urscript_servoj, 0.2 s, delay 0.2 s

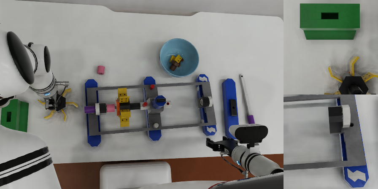R joints 59 95 -33 120 -1 -74 -25, 179 -215 63, 33 2 -94, 5 -100 -1, 56. L joints -82 -72 40 -74 16 -24 -86, 326 330 113, 0 2 -100, 100 0 0, 36. Camera 153 197 892, 23 -17 -96, -5 -98 17
servoj([1.0323, 1.6541, -0.5713, 2.0931, -0.0167, -1.2841, -0.4448]) # right
rq_move(6) # right
servoj([-1.4248, -1.2592, 0.6974, -1.2829, 0.2725, -0.4127, -1.5088]) # left
rq_move(97) # left

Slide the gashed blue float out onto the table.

servoj([1.0760, 1.6445, -0.5459, 1.9520, 0.0213, -1.1192, -0.4532]) # right
rq_move(2) # right
rq_move(96) # left
